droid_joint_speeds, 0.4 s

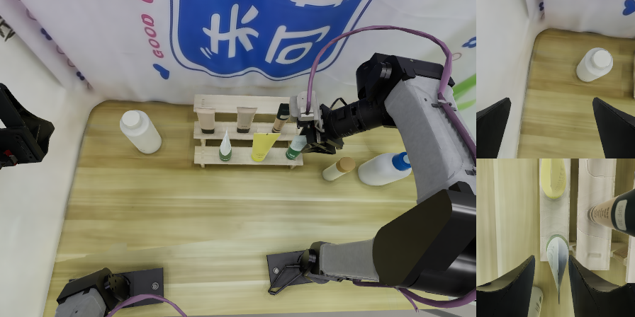R joints -16 94 76 -81 -40 -104, 277 -225 146, 6 64 -76, 100 -10 0, 35. L joints 15 58 76 -52 14 9, 275 271 315, 83 -1 -55, -1 -100 1, 87. Camera 85 -20 663, 31 -9 -95, -11 -99 6

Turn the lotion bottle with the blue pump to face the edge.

[-0.09, -0.06, 0.36, -0.38, 0.22, -0.15, 0.38, 0.00, 0.00, 0.00, 0.00, 0.00, 0.00, 0.00]
